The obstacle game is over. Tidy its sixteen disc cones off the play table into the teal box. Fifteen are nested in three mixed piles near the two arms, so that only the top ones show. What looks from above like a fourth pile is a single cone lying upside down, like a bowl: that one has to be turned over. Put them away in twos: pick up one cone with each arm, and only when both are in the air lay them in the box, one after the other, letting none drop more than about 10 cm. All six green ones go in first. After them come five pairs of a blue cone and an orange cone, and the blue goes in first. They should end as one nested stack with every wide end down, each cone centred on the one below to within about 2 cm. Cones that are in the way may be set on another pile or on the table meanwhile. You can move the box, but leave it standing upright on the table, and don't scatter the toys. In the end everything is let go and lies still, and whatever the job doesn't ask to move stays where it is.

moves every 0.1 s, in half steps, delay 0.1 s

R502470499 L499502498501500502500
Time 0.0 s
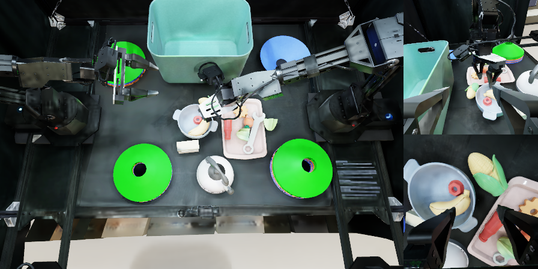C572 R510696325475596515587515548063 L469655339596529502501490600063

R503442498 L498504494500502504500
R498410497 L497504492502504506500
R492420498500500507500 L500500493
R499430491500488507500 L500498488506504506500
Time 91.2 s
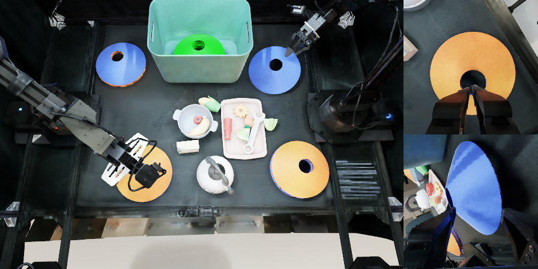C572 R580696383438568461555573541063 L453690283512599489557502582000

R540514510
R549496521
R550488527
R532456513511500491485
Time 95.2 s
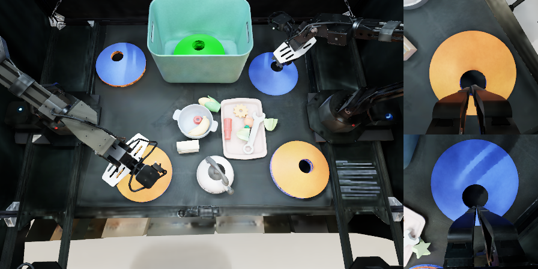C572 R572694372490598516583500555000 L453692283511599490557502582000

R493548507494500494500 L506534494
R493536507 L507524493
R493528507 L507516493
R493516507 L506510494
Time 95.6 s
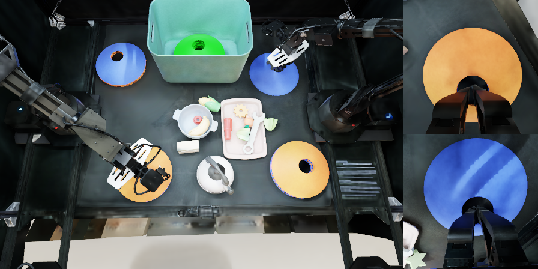C572 R571701373493599513583498556000 L454698282508599491557502582000

R494508506 L506508494
R498502504501500502540 L507504496499500498540
R498500504501500502540 L505500497499500498540
R499500503500500500540 L502498496499500498535
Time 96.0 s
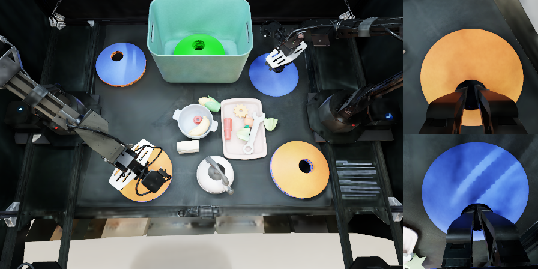C572 R570703374493599513583499556003 L454699282508599491557502582009

R499500503500500500540 L503498498499500498534
R498500501500502500540 L503498498499500498534
R498500501501502502540 L503498498499500498533
R499498503501502502540 L503494498499500498533
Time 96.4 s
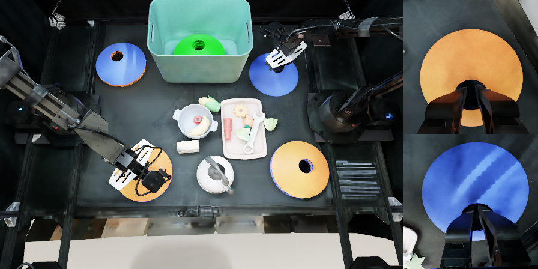C572 R570703374493599513583498556004 L454699281508599491557502582010

R498494504501502502540 L503492498498500497533
R498492504502502503540 L503490498498500497533
R496488505502502503540 L503486498498500497533
R496486505503502505540 L503484498498500497533
R496486505503502505540 L503484498498500497533
R496486505503502505540 L502486499498500497533
R498488504502502503539 L503484498498500497533
R499488503502502503539 L503484498498500497533
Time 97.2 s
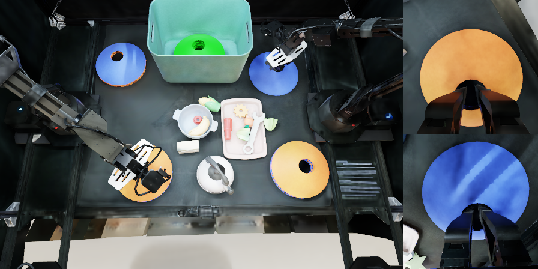C572 R570702374492599514583499556005 L454698281509599491557502582011

R498488504502502503539 L502484499498500497533
R498486504502502503539 L505484497497500495533
R498488504502502503539 L503484498498500497533
R496484505503502505539 L503484498498500497533
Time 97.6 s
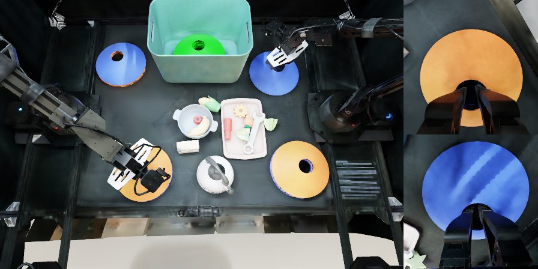C572 R570701374492599514583499556006 L454697281510599491557502582011

R498484504503502505539 L502484499498500497533
R498474504502502503539 L503470498498500497533
R498464504502502503539 L503462498498500497533
R496428505502502503539 L507422503498498497533
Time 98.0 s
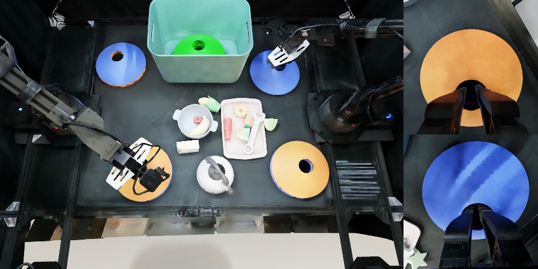C572 R571699373492599515583499556006 L454695282510599490557502582011

R491394508503500505539 L508386509498498497533
R489374509502494503539 L515370531498486497533
R489370509501488502539 L524374553499472498533
R491370508501486502539 L529380572499464498533
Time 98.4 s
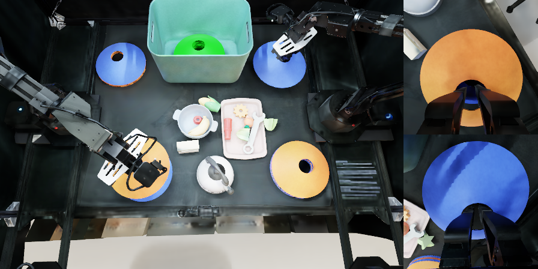C572 R570683373492599514582499558006 L455678284510599491554502584011

R491368508501486502539 L531384580499462498533
R490368506501486502539 L530384581499464498533
R491368508501484502539 L528386582499464498533
R491368508501484502539 L527386580499464498533
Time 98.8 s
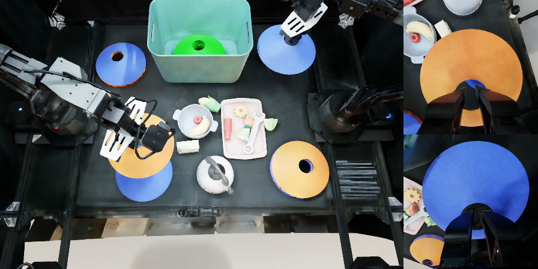C572 R570662374492599512575498566006 L459659297511599493535502594011

R492368505499484503539 L527386580501462497533
R493412504499490503539 L517422553501474497533
R497456507502496503538 L510464527500488500533
R497482507502500503538 L504488507500496500533
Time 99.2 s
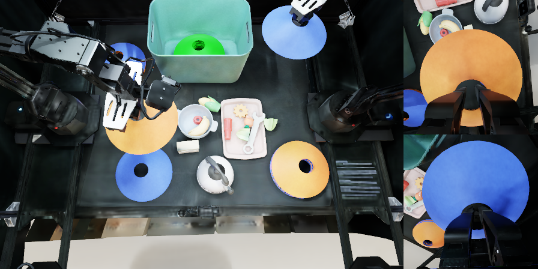C572 R569645374492599511570498572006 L462644309513599496517502598011

R497486507502500503538 L503494505500498500533
R496488505502500503538 L503496505500498500533
R499488506502500503538 L505496504500498500533
R499492506502500503538 L505496504499498498533
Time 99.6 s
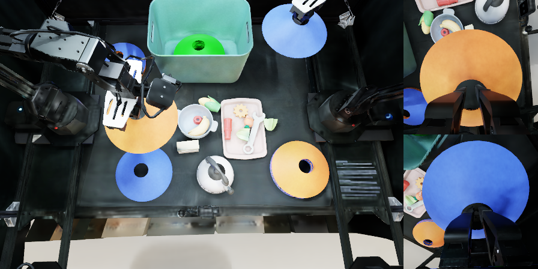C572 R569644375491599511569498572006 L462643309512599496517502599011

R499494503501500502538 L502498503499498498533
R498496501501500502538 L501500502500498500533
R499498498501500502538 L500500500500500500533
R499498498501500502538 L499498498500500500533
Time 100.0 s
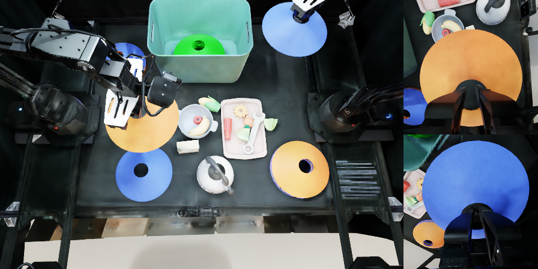C572 R569643375490599512569498572006 L463643310513599496516502599011

R499500498500500500538 L500500500500500500533
R502500499500500500538 L499500498500500500533
R500498500500500500538 L500500500500500500533
R501500497500500500538 L500500500500500500533
R472500504500496500538 L503500508500496500533
R441500511500492500538 L505500516500494500533
R423504513500488500538 L507500522500492500533
R418504512500488500538 L507500522500492500533
R414502514500488500538 L507500522500492500533
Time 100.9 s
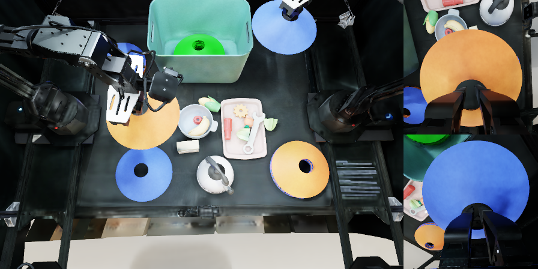C572 R560643377489599511566498575006 L463643312513599496513502599011

R417500515500490500538 L507502519500492500533
R417500515500490500538 L508502521500492500533
R419500514500490500538 L508502521500492500533
R420500513500488500538 L508502521500492500533
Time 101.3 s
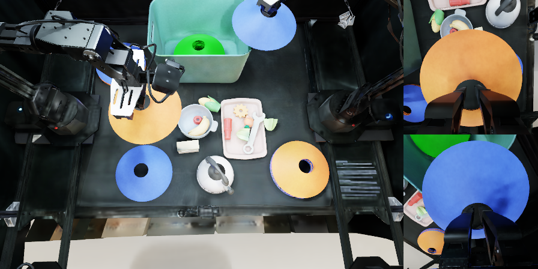C572 R545643380488599511561499580006 L464643315513599497508502600011

R419500511500488500538 L508502521500492500533
R418498512500488500538 L508500521500492500533
R419498511501488502538 L508500521500492500533
R421504510501486502538 L508502521500490500533
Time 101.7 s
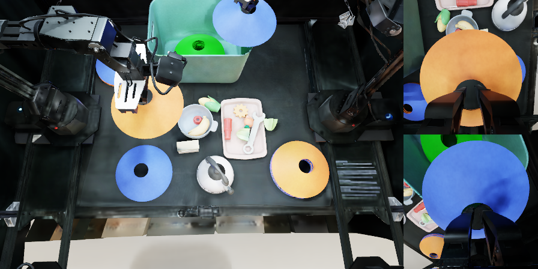C572 R531643383488599510556499583006 L465643319514599497504502600011

R419508511501486502538 L508502521501490502533
R423512509500486500538 L508502521500492500533
R429524507500488500538 L508502523500492500533
R435538506501490502538 L508500523500492500533
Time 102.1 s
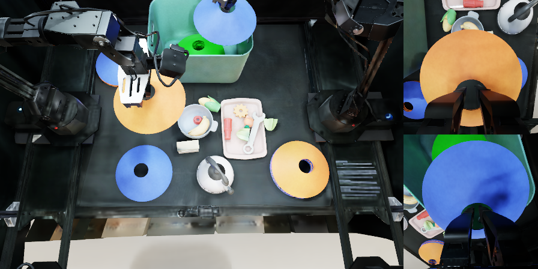C572 R518646386487599509549499587006 L466643322514599498498502600011

R438544504501492502538 L508502523500492500533
R449550502501494502538 L507502522501492502533
R458558501501494502538 L507502522501492502533
R464560499501494502538 L508500521500492500533
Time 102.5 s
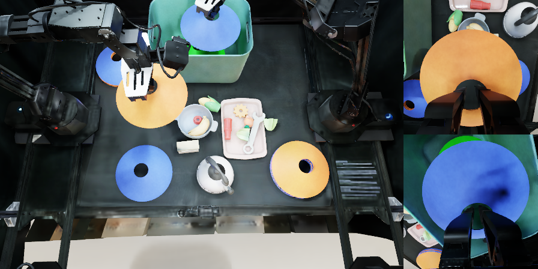C572 R508656388487599508546499589006 L467643326514599499494502600011

R470570498500496500538 L507500522500492500533
R475574497500496500538 L507500522500492500533
R478572495499496498538 L506502520500492500533
R487546494499498498538 L504502514500494500533
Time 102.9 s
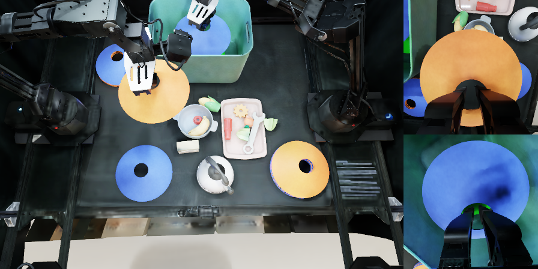C572 R502668389487599508544499590006 L468643330514599499489502599011

R491538494500498500538 L503502512500496500533
R496534493500498500538 L505500511500496500533
R496534493500498500538 L506500513500496500533
R497528492500498500538 L504502510500496500533
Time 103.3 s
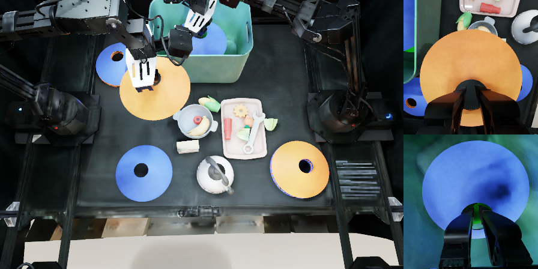C572 R500676389487599508544499590006 L469643332514599499486502599011

R498522494500498500538 L503502508500496500533
R498518494500498500538 L503500508500496500533
R500514496500498500538 L504500507500498500533
R500514496500498500538 L502500506500498500533
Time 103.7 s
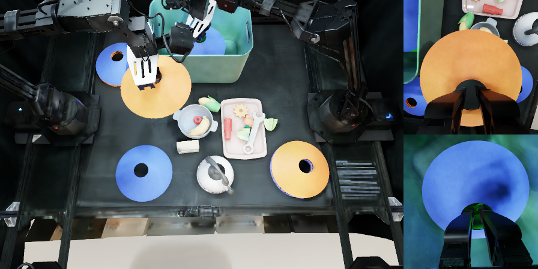C572 R499681389487599507543499590006 L469643333514599500484503599011

R501512497502498499538 L500500504500498500533
R502508496500500500538 L500500504500498500533
R503506498502500499493 L502500503500498500533
R504502495500500500493 L501502502501500502533
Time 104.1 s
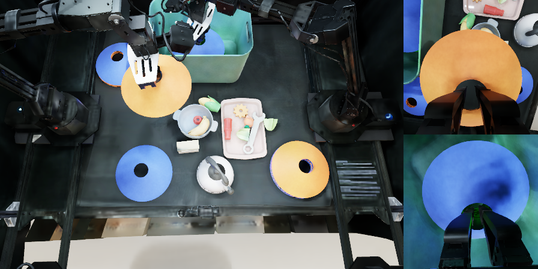C572 R499683389487599507543499590006 L470643334514599500483503599011

R502500496 L501500502500500500533
R502498496 L500502500500500500533
R502496496 L498500501500500500533
R503496498 L498500501500500500533
